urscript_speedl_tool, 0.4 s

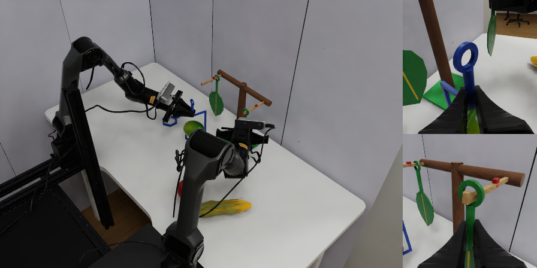R 141 853 982, 20 6 98, 98 0 -20, 8. L -38 913 1107, 93 25 -26, -27 0 -96, 9. Camera 1080, 0 68 74, 100 0 0

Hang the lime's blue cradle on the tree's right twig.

speedl(in_tool([-0.002, -0.010, -0.010, 0.00, 0.00, 0.00]), a=5) # right
rq_move(255) # right
speedl(in_tool([0.000, 0.000, 0.000, 0.00, 0.00, 0.00]), a=5) # left
rq_move(255) # left
